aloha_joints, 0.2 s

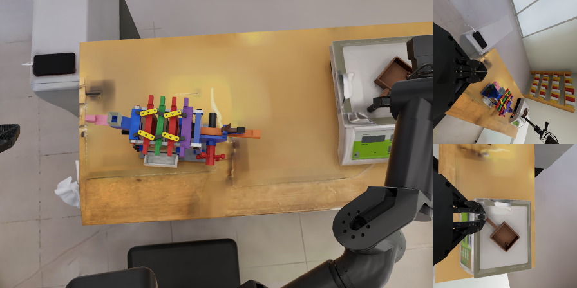R joints 39 -131 -17 -48 -87 60 50, 488 -629 188, 26 0 -97, 0 -100 0, 18. L joints -20 82 22 -124 96 68 -14, 438 254 299, 58 -58 -58, -70 -71 0, 0. Camera 206 -187 1113, 21 -1 -98, -6 -100 0
[-0.345, 1.437, 0.392, -2.168, 1.679, 1.193, -0.244, 0.00, 0.680, -2.279, -0.302, -0.837, -1.517, 1.055, 0.875, 0.17]

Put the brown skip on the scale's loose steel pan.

[-0.345, 1.437, 0.392, -2.168, 1.679, 1.193, -0.244, 0.00, 0.680, -2.272, -0.307, -0.847, -1.523, 1.054, 0.858, 0.36]
